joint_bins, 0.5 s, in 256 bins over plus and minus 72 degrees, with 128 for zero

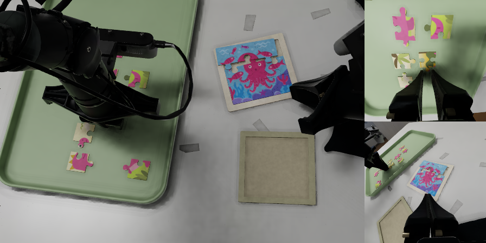R joints 20 121 -37 -50 -45 37, 311 -55 34, 34 74 -58, 69 -62 -38, 0. L joints -18 111 -49 1 33 -12, 272 217 15, -2 1 -100, -12 -99 -1, 15. Camera 1 0 709, 36 15 -92, 6 -99 -14

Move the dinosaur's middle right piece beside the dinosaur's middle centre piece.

128 128 128 128 128 128 0 128 126 128 128 128 127 6
